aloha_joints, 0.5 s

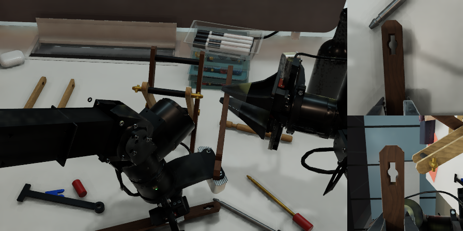R joints 4 108 64 45 -69 89, 438 -94 225, 26 97 0, -1 0 -100, 18. L joints -40 123 93 -41 8 27, 360 -24 29, 13 -31 -94, -92 -38 0, 17. Camera -28 -56 625, 72 7 -69, 10 -100 0
[-0.704, 2.152, 1.618, -0.711, 0.134, 0.479, 0.20, 0.078, 1.892, 1.112, 0.790, -1.206, 1.551, 0.20]

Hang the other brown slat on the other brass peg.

[-0.704, 2.111, 1.673, -0.798, 0.140, 0.482, 0.00, 0.078, 1.892, 1.112, 0.790, -1.206, 1.551, 0.00]
